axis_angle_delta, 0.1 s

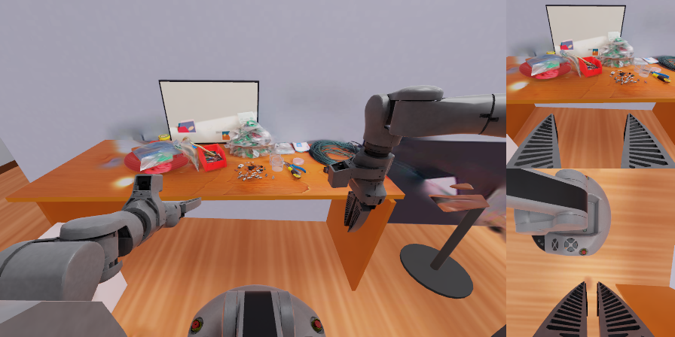R 191 -268 130, 0 0 -100, 100 0 0, 18. L 252 247 171, 88 -1 -48, 0 -100 1, 119. Base. Camera -240 24 575, 86 -1 -50, -1 -100 1

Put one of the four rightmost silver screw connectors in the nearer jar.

right position: 0.0 0.0 0.0; gripper: 1.9
left position: 0.0 0.0 0.0; rotation: -0.25 -0.97 -0.01 0.1
base: 0.8 0.2 0.0
